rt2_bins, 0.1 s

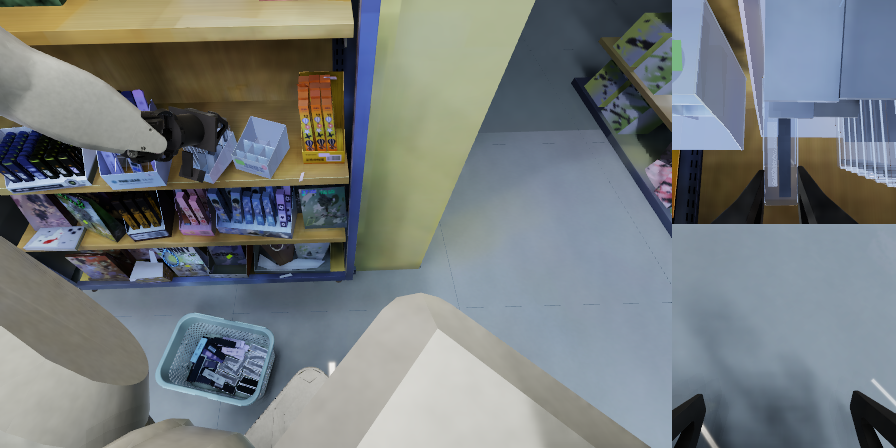R 473 -328 52, 77 -6 -63, 3 -99 13, 89. L 369 640 669, 77 29 -56, -36 93 -1, 20. Base. Head 40 58. Camera 106 86 1156, 41 35 -84, 65 -76 0

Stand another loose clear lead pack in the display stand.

0 128 128 128 128 128 128 3 128 128 125 128 128 128 232 128 128 128 128 128
